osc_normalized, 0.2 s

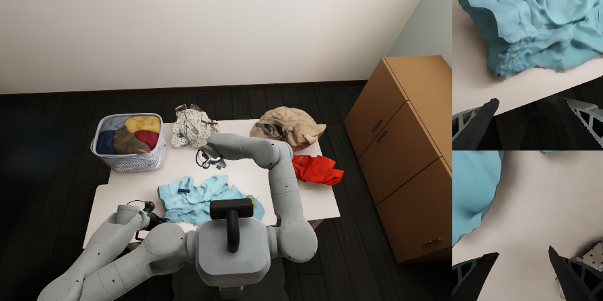R 498 65 113, 21 10 -97, 62 75 22, 62. L 187 295 137, 21 -30 -93, -20 -94 26, 70. Camera -197 24 1309, 54 -3 -84, -5 -100 0

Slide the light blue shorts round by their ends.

[-0.005, 0.001, -0.039, -0.005, 0.008, 0.041, 0.50, 0.001, -0.004, -0.079, 0.033, -0.004, 0.028, 0.30]
